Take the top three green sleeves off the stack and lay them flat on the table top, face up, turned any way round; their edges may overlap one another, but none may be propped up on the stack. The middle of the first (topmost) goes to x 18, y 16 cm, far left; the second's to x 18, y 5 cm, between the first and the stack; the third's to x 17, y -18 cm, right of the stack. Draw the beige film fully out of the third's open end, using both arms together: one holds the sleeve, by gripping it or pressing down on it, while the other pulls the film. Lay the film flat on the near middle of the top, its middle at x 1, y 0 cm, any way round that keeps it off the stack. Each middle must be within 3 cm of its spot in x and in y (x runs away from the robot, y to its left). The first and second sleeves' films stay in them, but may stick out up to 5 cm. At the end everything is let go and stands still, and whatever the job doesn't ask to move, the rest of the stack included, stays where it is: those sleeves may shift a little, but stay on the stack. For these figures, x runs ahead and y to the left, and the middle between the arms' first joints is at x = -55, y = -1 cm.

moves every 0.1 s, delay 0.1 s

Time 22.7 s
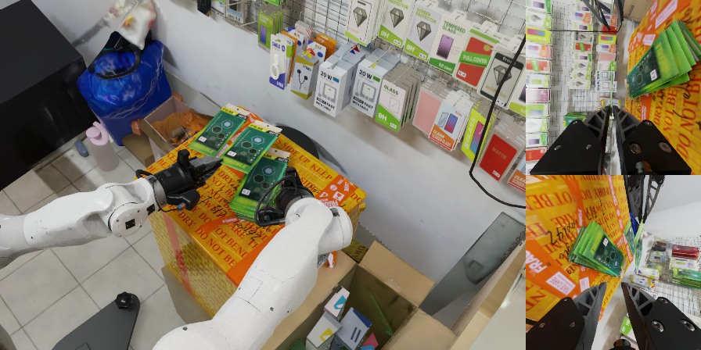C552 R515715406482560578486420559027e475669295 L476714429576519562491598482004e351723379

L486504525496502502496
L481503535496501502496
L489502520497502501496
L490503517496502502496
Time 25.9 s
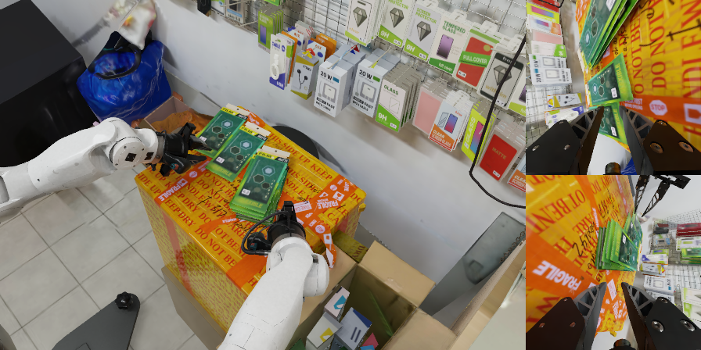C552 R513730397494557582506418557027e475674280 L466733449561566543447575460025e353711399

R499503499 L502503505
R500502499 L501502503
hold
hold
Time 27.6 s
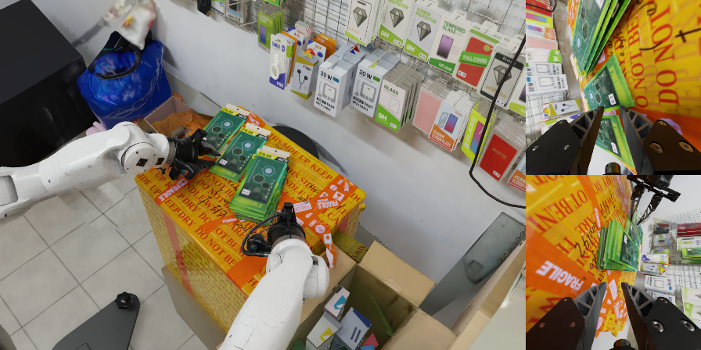C552 R513731397494557582506418557027e475674279 L472738447562567541444574463025e358710398

L503493499
L497487502
L503474495501503498500
L511464485501507496500
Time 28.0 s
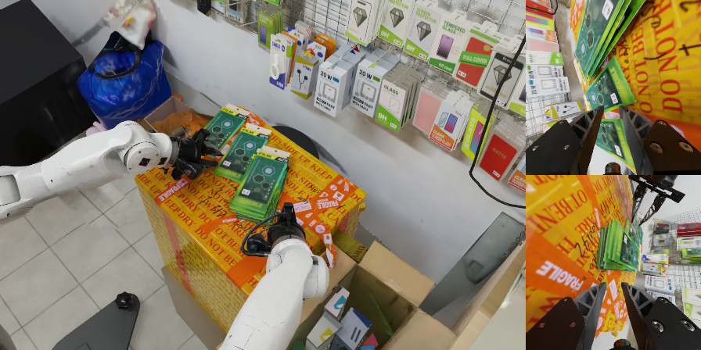C552 R513731397494557582506418557027e475674279 L474735446562567540443574464025e360709398

L518474475502508496500
L519491472502506497500
L515501477501504498500
L514501479501503498500
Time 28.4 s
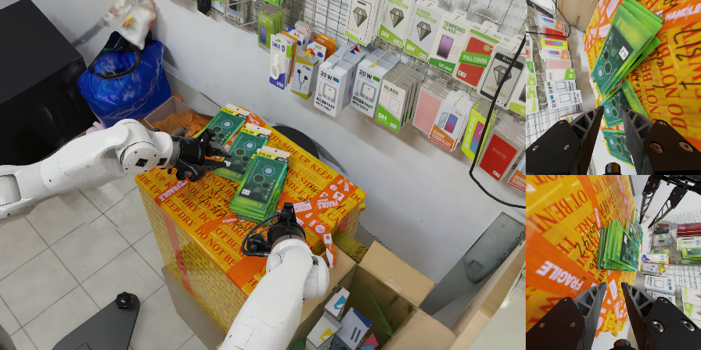C552 R513731397494557582506418557027e475674279 L481727435569563535444577471025e362709398

L517502475501504499500
L519503470500505499500
L510501485
L508500489501501499500
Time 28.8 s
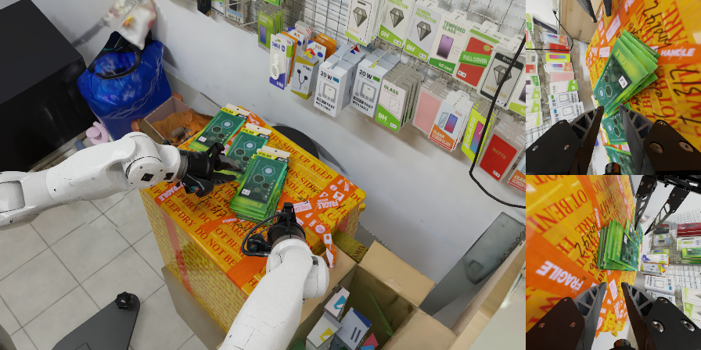C552 R513731397494557582506418557027e475674279 L487727426572562532443578475025e365710395

L510501487501501499500
L511502484500502499500
L508501489
L506500491500501500500
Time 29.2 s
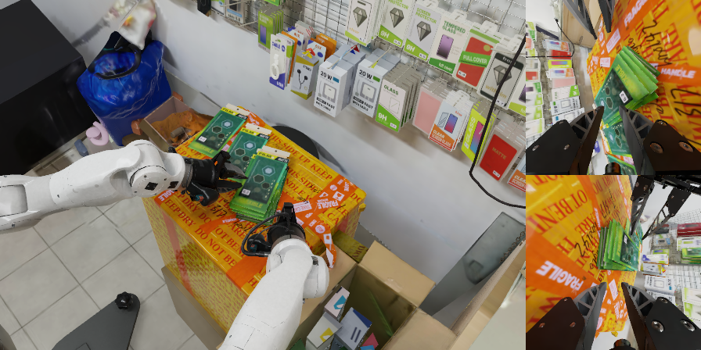C552 R513731397494557582506418557027e475674279 L490728422573561531444579476025e367710393

L506500492
L505500494501501499500
L504500494
L504501494
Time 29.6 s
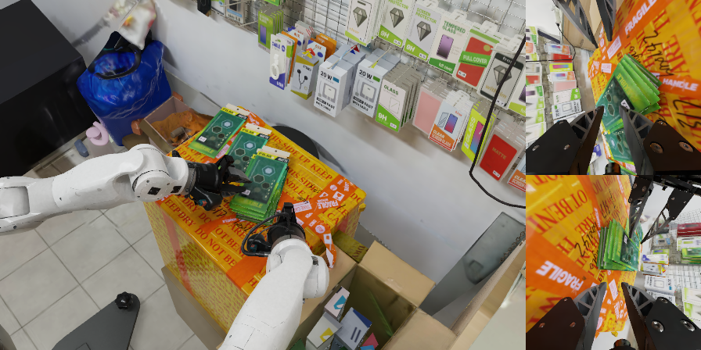C552 R513731397494557582506418557027e475674279 L493728419574560530444580478025e369710392

L504502493
L503502496e501498502
Le499498504
L499500502
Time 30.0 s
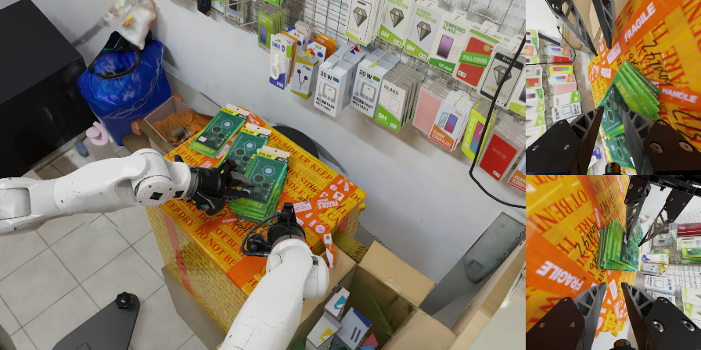C552 R513731397494557582506418557027e475674279 L494728416574560530444580478025e369709392

L499500502
hold
hold
L500502500
L500505500
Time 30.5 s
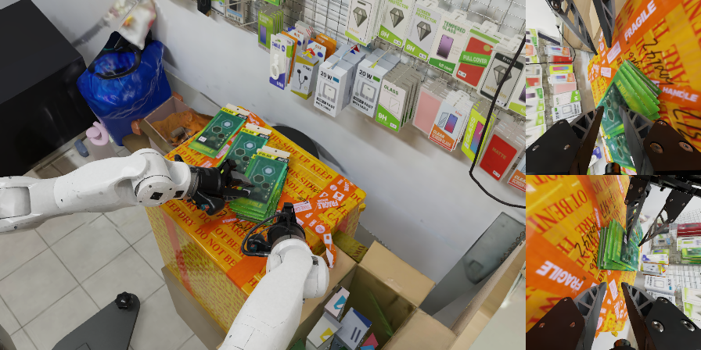C552 R513731397494557582506418557027e475674279 L494728417574560530444580478025e369709392

L500506500
L499507499
L499506499
L500506499
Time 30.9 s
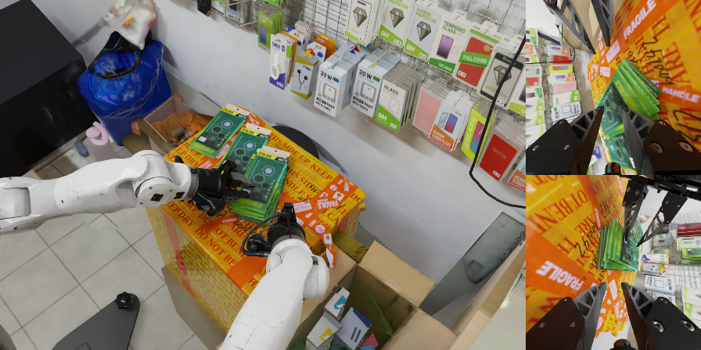C552 R513731397494557582506418557027e475674279 L494730417574560530444580478025e369709392

L500505499
L500505498
L500505498
L500505498
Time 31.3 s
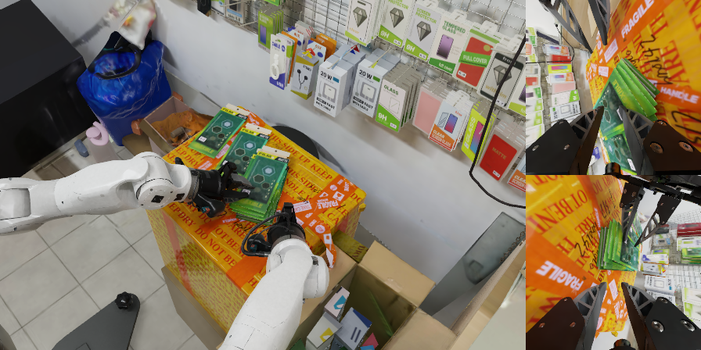C552 R513731397494557582506418557027e475674279 L494731417574560530445580478025e369710392

L500505498
L500500500
hold
hold
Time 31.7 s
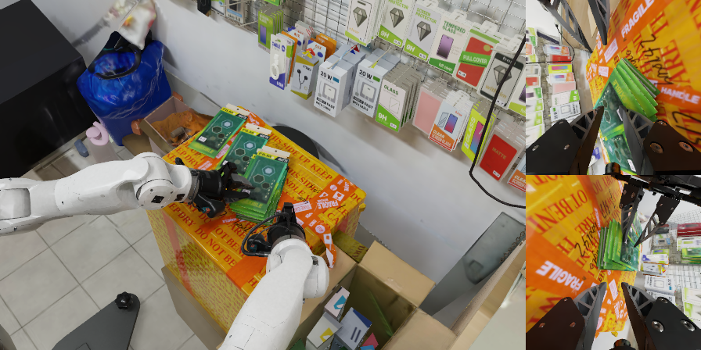C552 R513731397494557582506418557027e475674279 L494731417574560530444580478025e368710392

hold
hold
R500501501 L488498499
R500501502 L476496498
R499502503 L475497499
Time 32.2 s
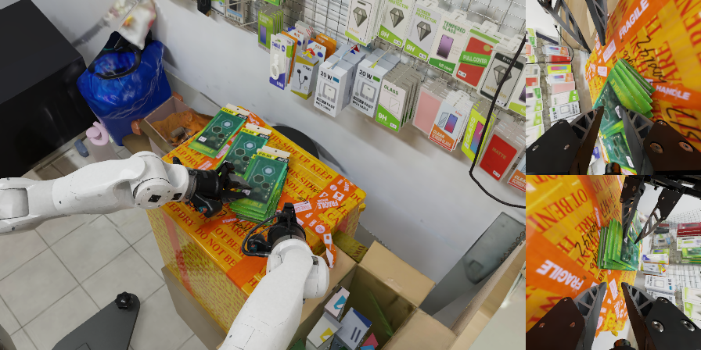C552 R513731397494557582506418557027e475674280 L489731417574561530444580478025e366711393

R499502503 L481497499
R499502502 L486502501
R499502502 L489506502
R499503503 L500505499
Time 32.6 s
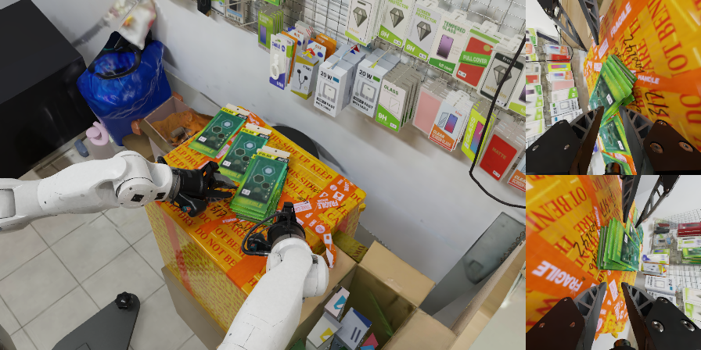C552 R513732397494557582506418557027e475675281 L483731417574560530444580478025e360713393

R499503503 L509501497
R499503502 L520499494
R499502502 L526500494
R499502502 L518500496
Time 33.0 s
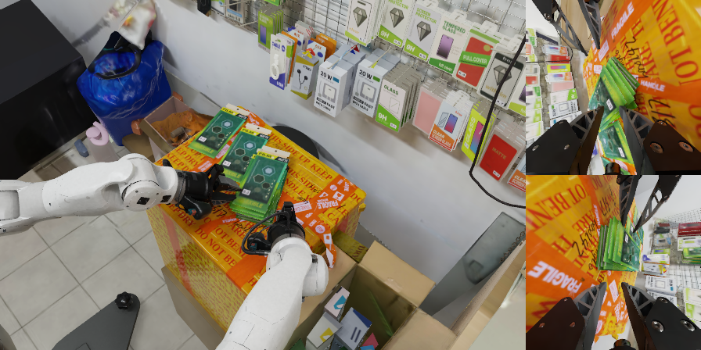C552 R513732398494557582506418557027e475675281 L490732415574560530444580478025e364712392

R499502502 L514501497
R499502501 L516501497
R499502501 L516499495
R499502502 L510500498
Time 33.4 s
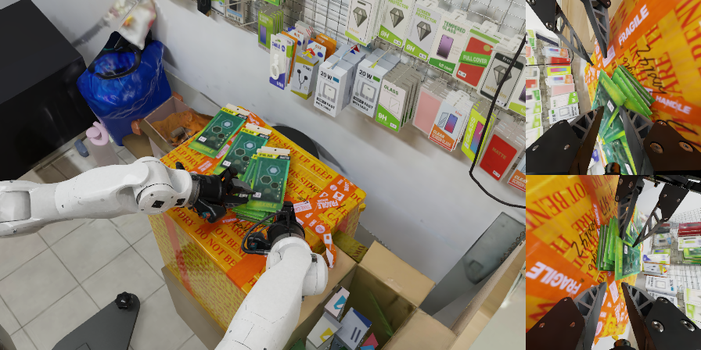C552 R513733399494557582506418557027e475675282 L495732414574560530444580477025e369710390

R499503503 L507500498
R499503502 L502496499
R499502501 L499493500
L497491501
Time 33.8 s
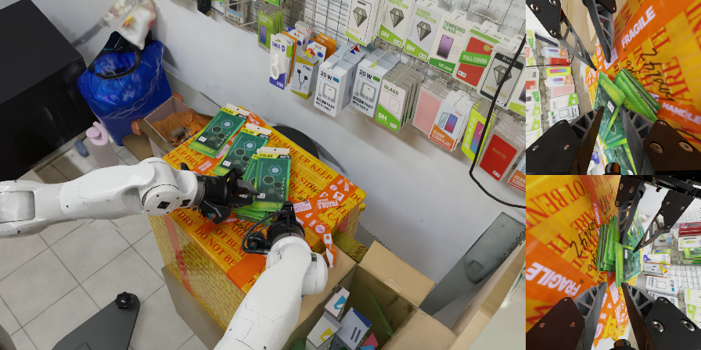C552 R513733399494557582506418557027e475676283 L497731413574561529444580478025e372709390

R499501501 L497492503
R499502501 L497491503
L497491503
L498494502
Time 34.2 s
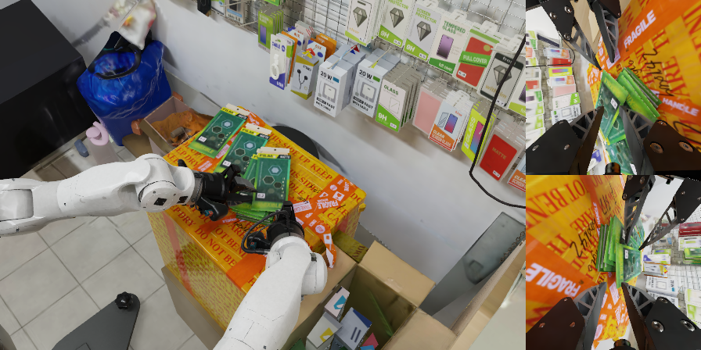C552 R513734400494557582506418557027e475676283 L496728414574561530444580478025e371709391

L499497501
hold
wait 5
R502504513 L493494502
R503508526500498500500 L486489503
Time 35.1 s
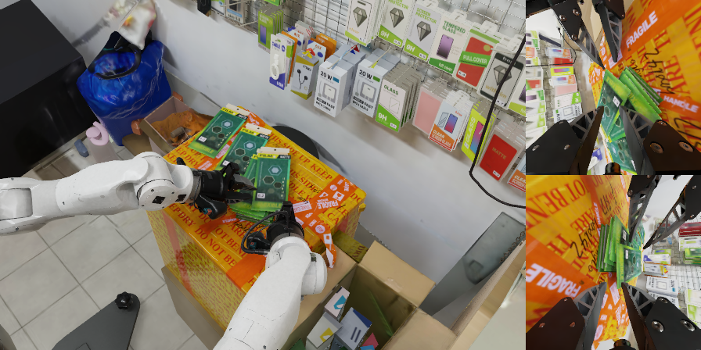C552 R513735401494557582506418557027e474676286 L494727414574560530444580478025e370709392

R501505527 L484486504
R504500519 L485487502
R503494508503501500500 L487489502
R501490502506500499500 L488490501
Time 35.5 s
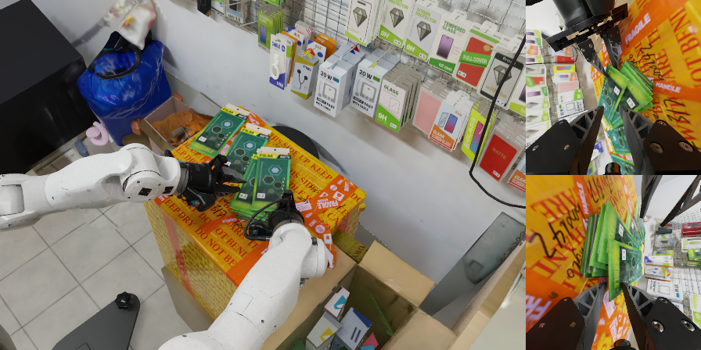C552 R513735410492556583505417556027e473678293 L488722416574560530444580478025e366709395

R502483497512501499487 L490492501
R501478497517501499487 L491492501
R501477498518500499486 L491493501
R501478500517500499492 L492494500
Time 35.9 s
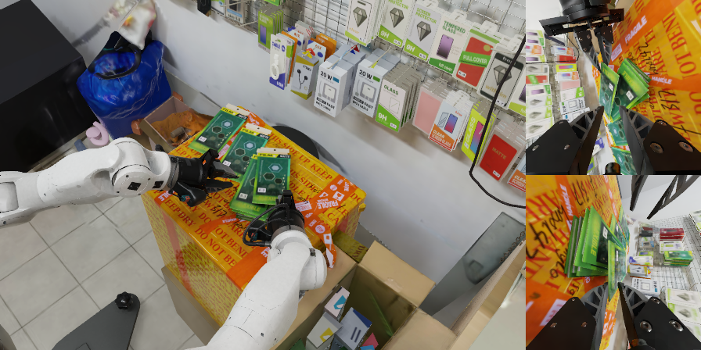C552 R513727410493537593503407537011e473679289 L484719417574560530444580478025e363710396

R501485499511500499500 L496496500
R501489498508500499495 L497497500
R501487500509500499500 L496497501
R501488500509501500500 L496497500
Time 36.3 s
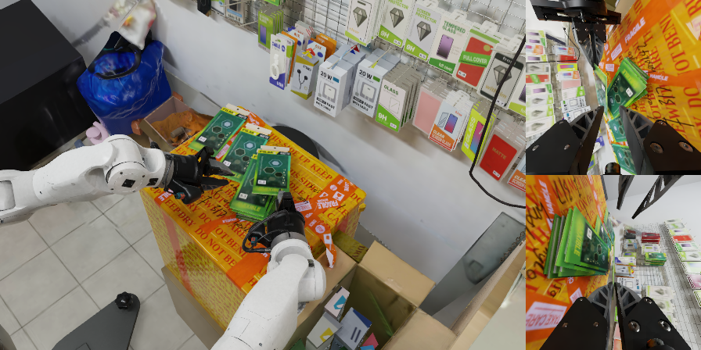C552 R513722410493524597502403524004e473681287 L482717417574560530444580478025e362710397

R501492499506501500500 L498499500
R501493499 L499499500
R502492499 L498499500
R503490499 L498499500
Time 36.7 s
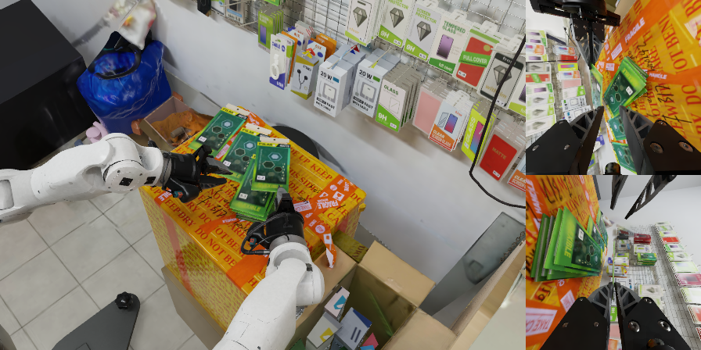C552 R513719410494517598502402517004e472682286 L481717417574560530444580478025e361710397

R503489500 L498499500
R503490500
R502493500
R503495499
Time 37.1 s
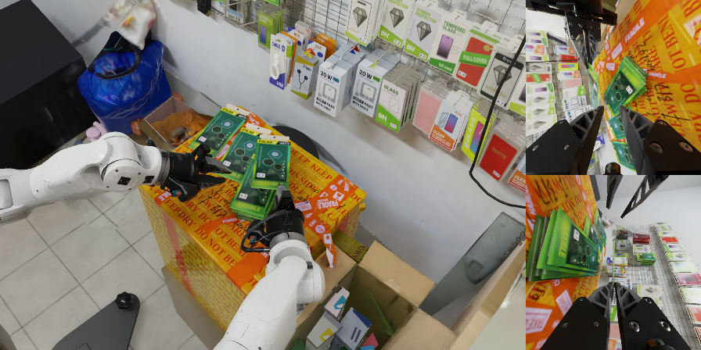C552 R513717410494517598502402517004e473681285 L481716417574560530444580478025e360710398

R503496499
R503497499
R502497500
R502497500
R502497500
R501498500
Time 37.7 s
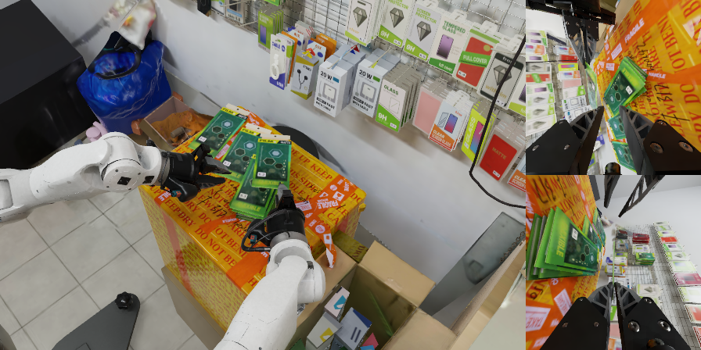C552 R513716410494517598502401517004e473681285 L481716417574560530444580478025e360710398

R501499500
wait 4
R491497489502497500498 L488496507501505496500
R482494478504494500498 L476491515501509493500
R484498479503495500498 L477492516501507495500
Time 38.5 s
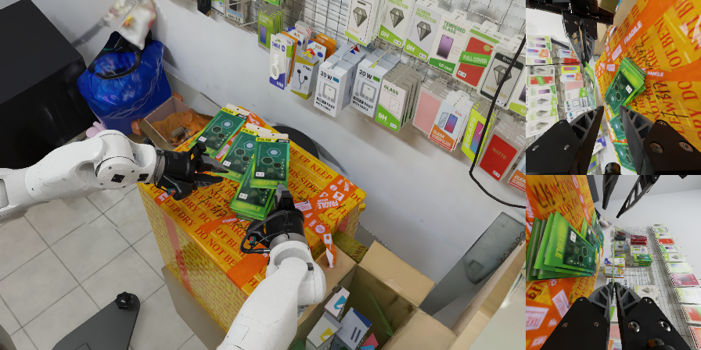C552 R511714405491514599501401514004e473680281 L476715420579556525447583482025e354710399

R482498480504494501498 L482491512502509494500
R479496478505493501498 L481491512502511492500
R488499483502496500498 L485495513501506495500
R488499486503495500498 L491495507501507495500
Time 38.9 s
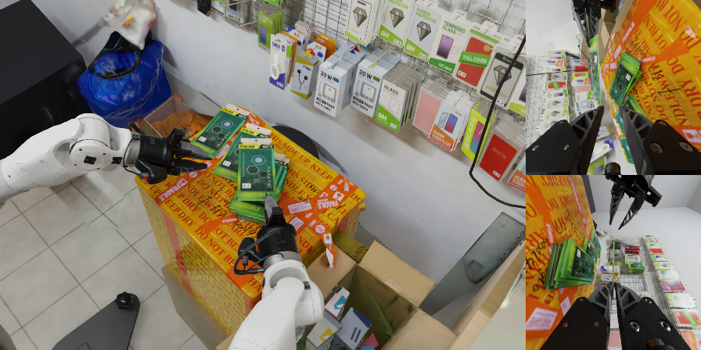C552 R505712398483509598500400509004e473680273 L469712425585549517452587489025e341711402

R486497486504494500498 L493494504502509494500
R490500487503496501498 L492498508502506495500
R491500489502496501498 L497499504501505497500
R491500490501497500498 L499499504500503498500
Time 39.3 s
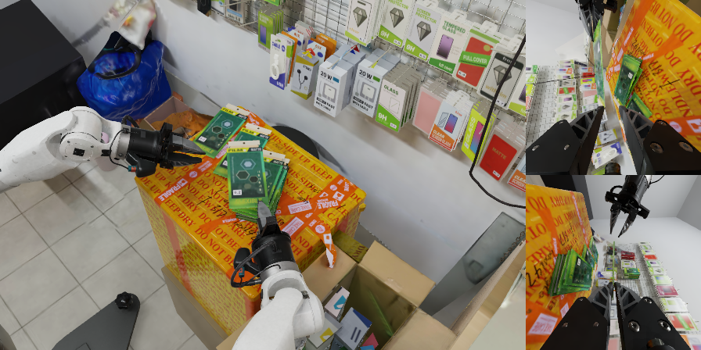C552 R500710393476503597500400504004e472680270 L467710426590543508458590495025e336710403

R493500491501498500498 L500497505500502498500
R493500493 L501498503
R494501494501498500498 L502498504501502499500
R495500494502498500498 L503497504501503498500
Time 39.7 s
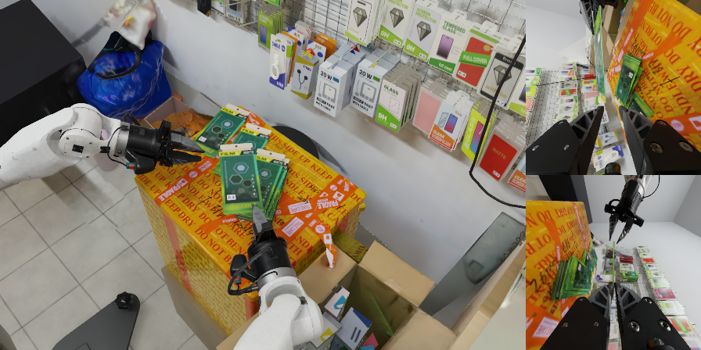C552 R498710391474502597500400502004e472680268 L467709428591541506459591497025e335710403

R495500493502498501498 L503498505501503498500
R496501493 L503498505
R497501496 L502498503
R498501499 L501498501
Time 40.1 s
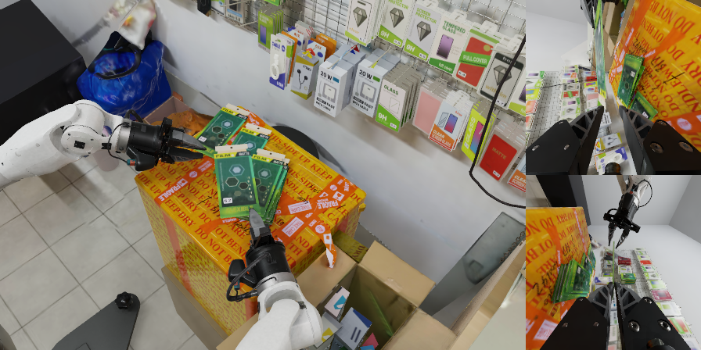C552 R496709388472500596500400500004e472680267 L468709429592539504461592498025e336709404

hold
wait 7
L509502501500501491500
L516503502500501484500
L518511502499500484500
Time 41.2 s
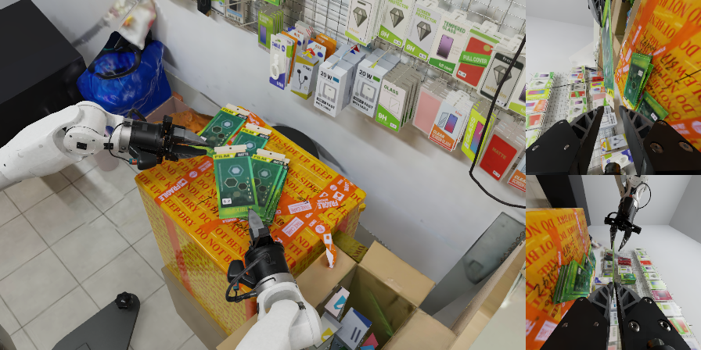C552 R496710388472500596500400500004e472680266 L471708430596527503473596500025e337711402

L521508501500500483500
L519508499500500483489
L515508499500500484489
L507507499500500492478
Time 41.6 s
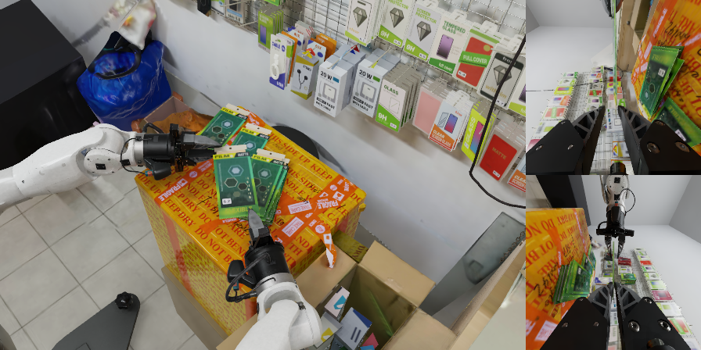C552 R496710388472500596500400500004e472680266 L479708430600500503500600501016e341714397

L502507500499500499484
L500502500500500500495
hold
hold
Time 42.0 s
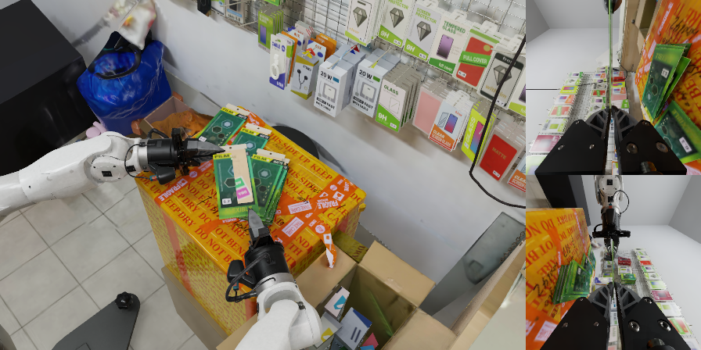C552 R496709388472500596500400500004e472680266 L479709430600499503501600500001e343715396

hold
L499501504
L498501509
L497500524
L494499536
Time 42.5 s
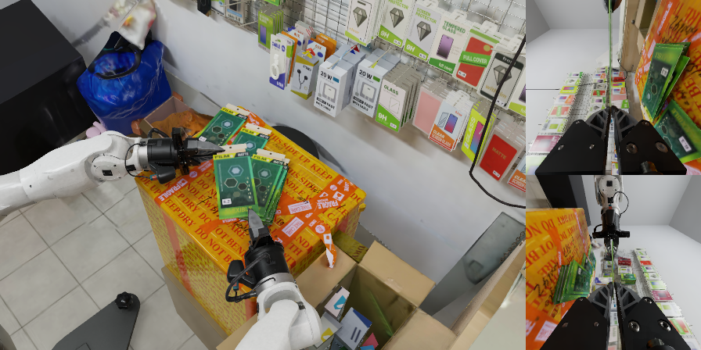C552 R496710388472500596500400500004e472680266 L479710433600499502501600500001e344714397

L493500543
L493500541
L494500538
L493500538
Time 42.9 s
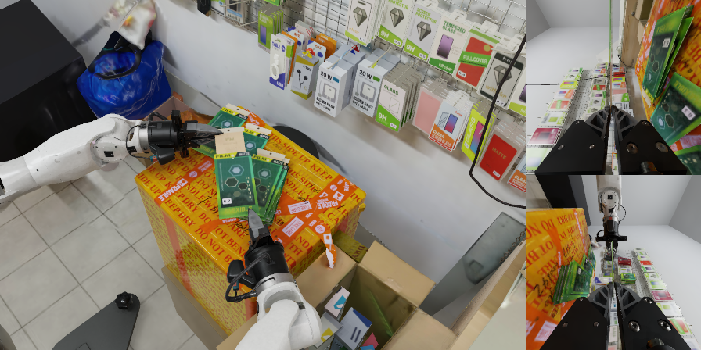C552 R496709388472500596500400500004e472680266 L477709448600499502501600500001e347709402

L493500537
L494501534
L496501524
L497501519
